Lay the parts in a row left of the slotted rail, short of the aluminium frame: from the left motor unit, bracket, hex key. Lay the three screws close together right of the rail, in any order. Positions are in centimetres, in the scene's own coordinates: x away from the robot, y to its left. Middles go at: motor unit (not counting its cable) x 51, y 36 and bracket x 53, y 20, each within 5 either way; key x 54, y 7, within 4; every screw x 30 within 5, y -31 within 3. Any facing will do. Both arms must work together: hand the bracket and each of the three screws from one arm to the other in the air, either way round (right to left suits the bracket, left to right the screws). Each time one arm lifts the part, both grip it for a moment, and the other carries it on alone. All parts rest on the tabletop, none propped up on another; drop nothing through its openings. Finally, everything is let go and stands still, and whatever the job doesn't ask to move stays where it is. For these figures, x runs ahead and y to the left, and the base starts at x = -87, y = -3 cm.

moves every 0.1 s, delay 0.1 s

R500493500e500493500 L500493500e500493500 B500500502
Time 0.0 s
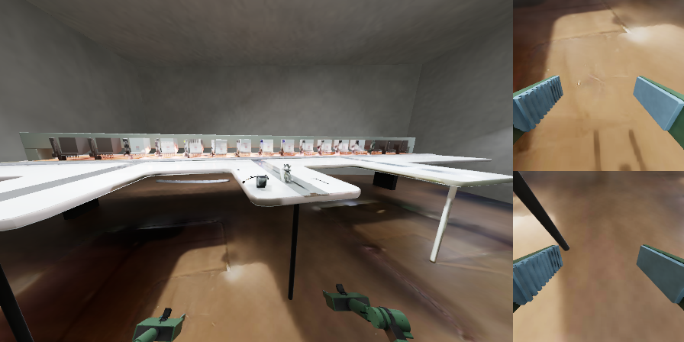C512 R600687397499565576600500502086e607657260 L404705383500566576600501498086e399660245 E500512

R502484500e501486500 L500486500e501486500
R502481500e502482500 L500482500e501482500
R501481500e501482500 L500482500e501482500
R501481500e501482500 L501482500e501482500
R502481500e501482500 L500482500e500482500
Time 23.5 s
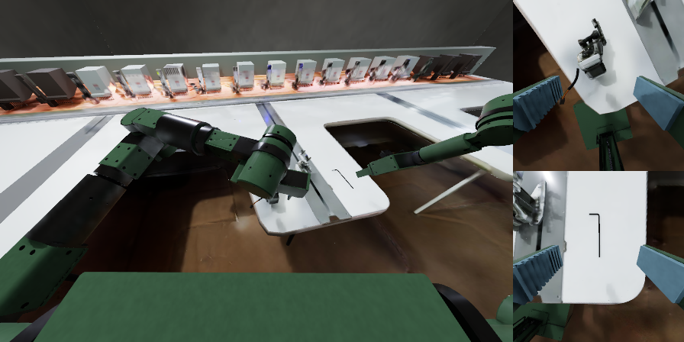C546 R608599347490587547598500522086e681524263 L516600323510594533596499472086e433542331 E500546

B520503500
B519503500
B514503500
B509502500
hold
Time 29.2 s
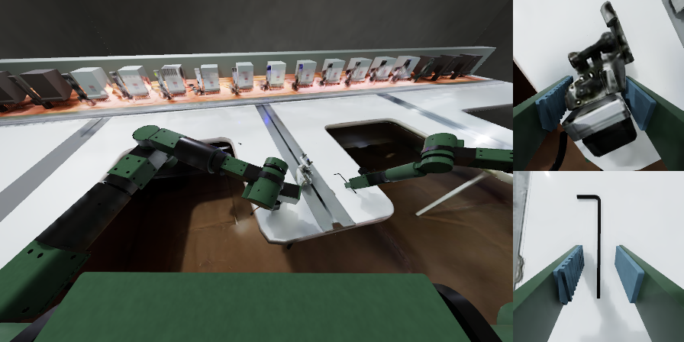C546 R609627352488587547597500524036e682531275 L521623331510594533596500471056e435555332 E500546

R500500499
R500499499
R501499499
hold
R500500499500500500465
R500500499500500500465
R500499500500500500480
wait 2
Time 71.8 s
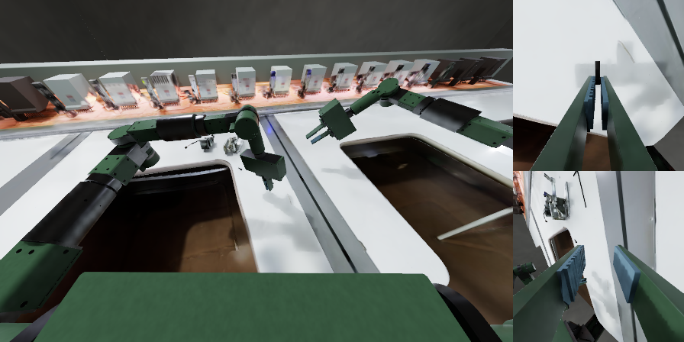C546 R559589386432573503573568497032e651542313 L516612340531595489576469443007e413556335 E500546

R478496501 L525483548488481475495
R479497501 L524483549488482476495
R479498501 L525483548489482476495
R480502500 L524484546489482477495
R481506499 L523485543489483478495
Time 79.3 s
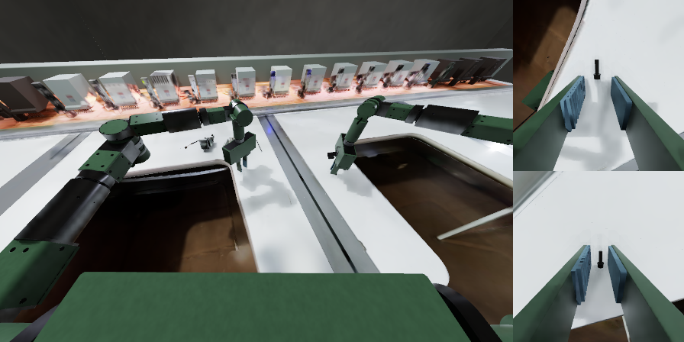C546 R593621369501600500532500595019e651534312 L484624375500600501564499577031e411551335 E500546

R499476501 L500508499
R500478501 L500505500
R500484500 L500502500
R500489500
R500495500 L500500500500500500469
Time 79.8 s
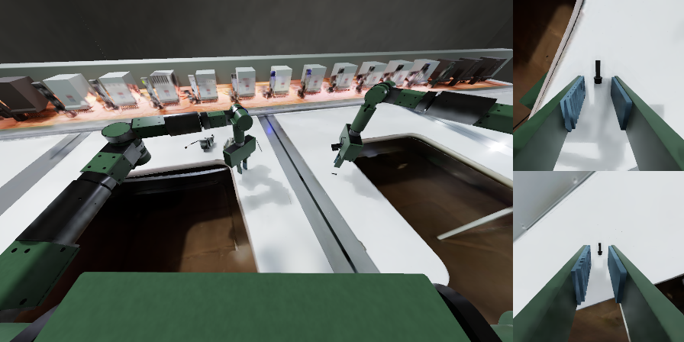C546 R593611369501600500532500595019e650530311 L484627375500600501563500578031e411553335 E500546

L500500500500500500469
L500500500500500500485
L500500500500500500495
L500500500500500500495
L500500500500500500495
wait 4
R494497502498504503511 L500495500
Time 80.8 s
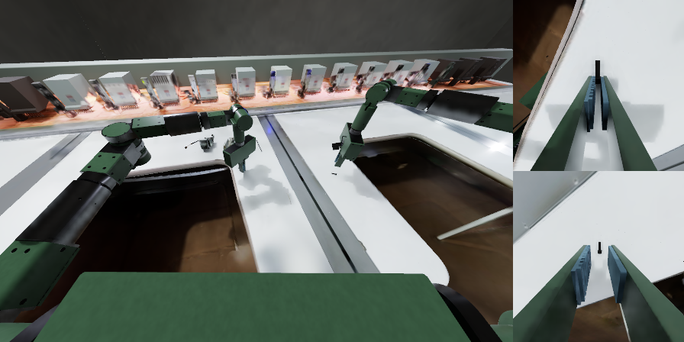C546 R593610369501600500532500595019e650529311 L484627375500600501563499578007e411553335 E500546

R489495504497508505511 L500490500
R478490507494516509500 L505482500501503497495
R469486509492522512500 L509475501502505495495
R463484512490526514500 L522475502505510488495
R461483513489528515500 L533477503508515482495
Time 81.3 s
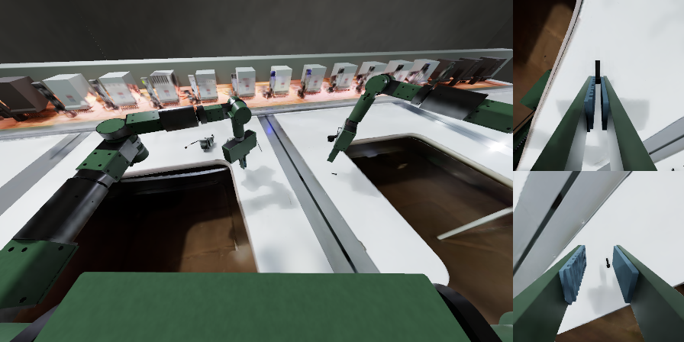C546 R582605373484598493555515582030e647531314 L487619375507600503567494574007e409551335 E500546

R460483513489528515500 L540480504510518478495
R461483513489528516500 L544482504511520476495
R461483513490528516500 L545483503511521475495
R461482514490528515500 L545483503511521475495
R461482514489527515500 L545483502511521475495
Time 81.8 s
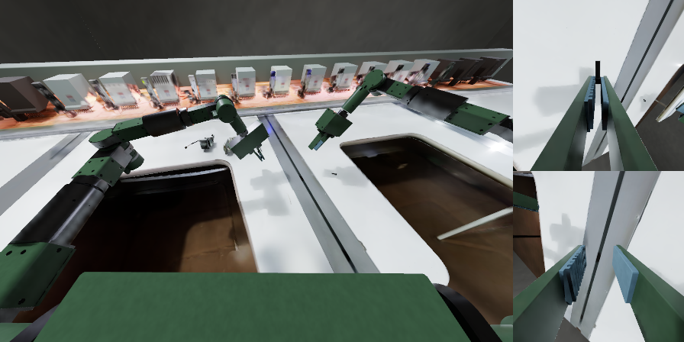C546 R561595380452587492579548538030e643536318 L510608376550586511577450540007e400559334 E500546

R462483513490527515500 L546483502510521474495
R467491509492521512500 L543485502509519476495
R472498506494515509500 L541486501509518478495
R479506502497509505500 L530489500506513484495
R484512499499503502500 L520494499503508489494
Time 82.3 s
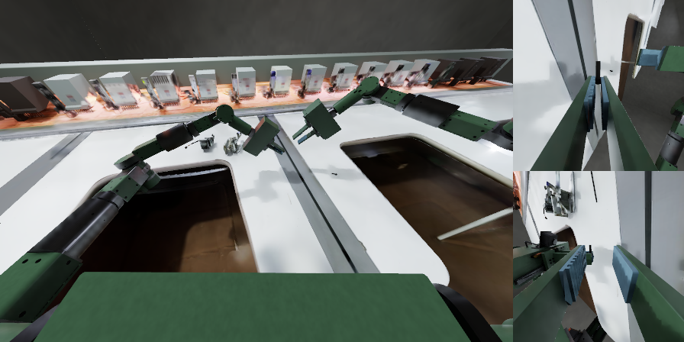C546 R544590386432574503574568499030e644540318 L532599378583556500556417502007e404577333 E500546

R489511499 L510497499501504495494
R493508499 L503500499
R496503499
hold
hold
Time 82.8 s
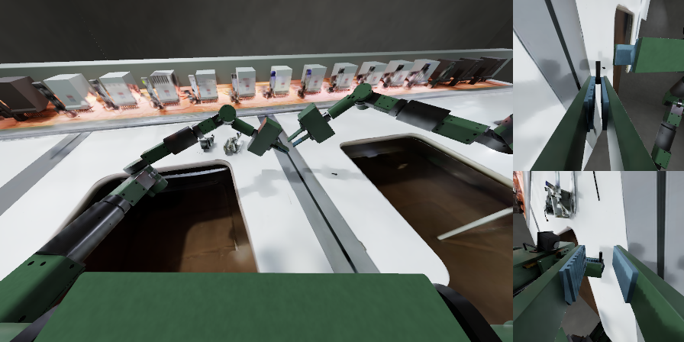C546 R540593386431573504573569497030e643542319 L536598378587550496550413498007e408581332 E500546

hold
R499502500
R498504499
R495507498
R492510498
R492510499
R492509499
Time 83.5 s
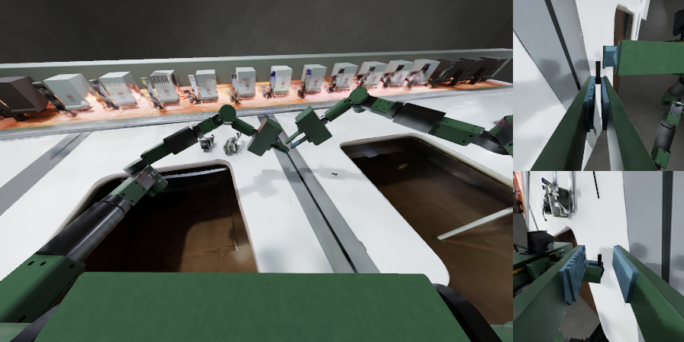C546 R537596385431573504573569497030e642543320 L536598378587550496550413498007e408581332 E500546

R494507499
R496505500
R498502500500500500470
R499500500500500500470
R500500500500500499485
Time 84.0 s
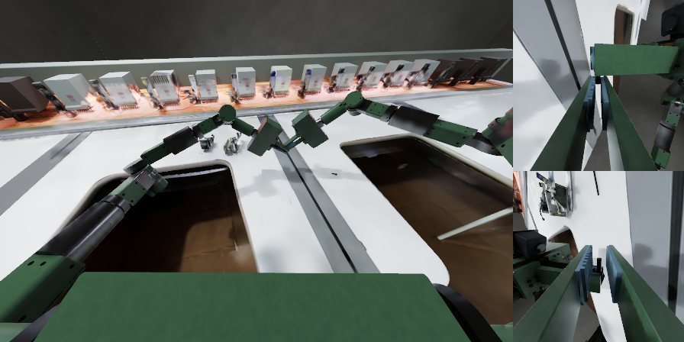C546 R535599385431573504573569497016e641545321 L536598378587550496550413498007e408581332 E500546

R500500500500500499493
R500500500500500500493
R500500500500500500493
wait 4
L500499500501500500525
L500500500500500500525
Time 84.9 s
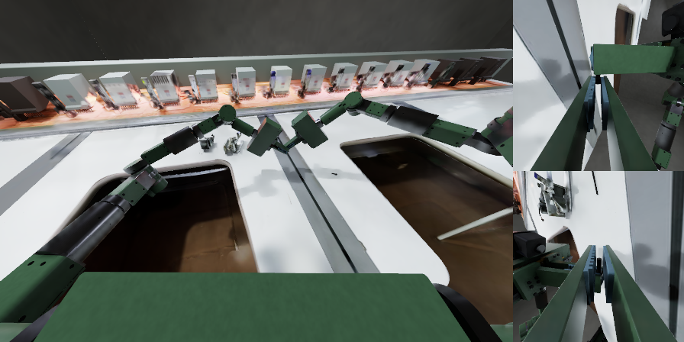C546 R535599385432573504573568496008e640545321 L536599378586550496550414498012e408581332 E500546

L500500500500500500514
hold
hold
hold
R503497500 L496498500
R506494499 L492496500
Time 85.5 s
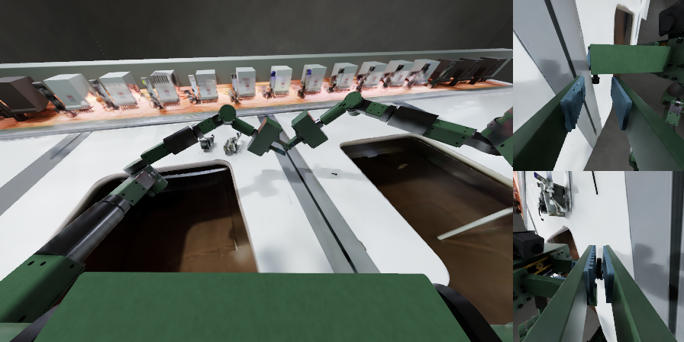C546 R535599385432573504573568496008e641544321 L536598377587550496550413498031e407581332 E500546

R516493497502495498493 L479494500500500501500
R524494494504491495493 L468492499501500502500
R532501490506484491493 L456495499503500505500
R539508486509477488493 L449498497503501506500
R542513484510474486493 L445500497503501507500
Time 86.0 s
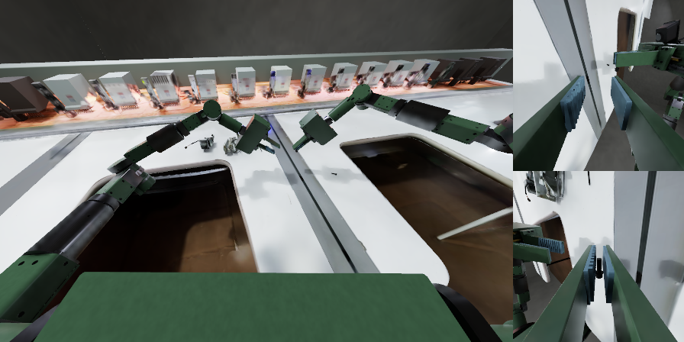C546 R544598382438578498577562512008e642542319 L523596377585553497553415496031e397580332 E500546

R543515483510473485493 L444501497504500508500
R543515483510473485493 L443500497504500507500
R544515483510472485493 L443500496504501507500
R543515483510472485493 L444501496504501508500
R543515483511472484493 L444500496503500508500
